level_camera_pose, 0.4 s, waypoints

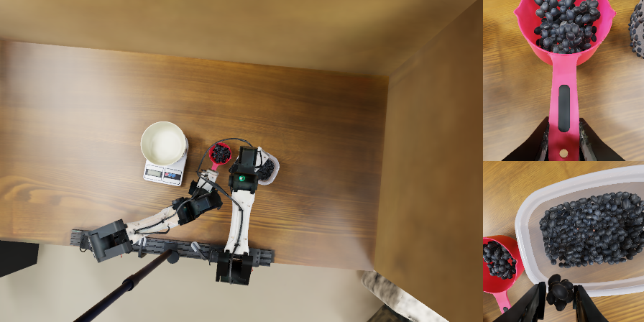R 15 1225 63, 3 97 23, 78 12 -61, 20. L -123 1303 28, 24 75 62, 93 2 -38, 20. Camera 1342, 0 100 7, 100 0 0
R504806266503597523578512439020 L469826257524575562593502462020

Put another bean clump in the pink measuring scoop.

R485807277498597524589513456019 L469826257524575562593501463000
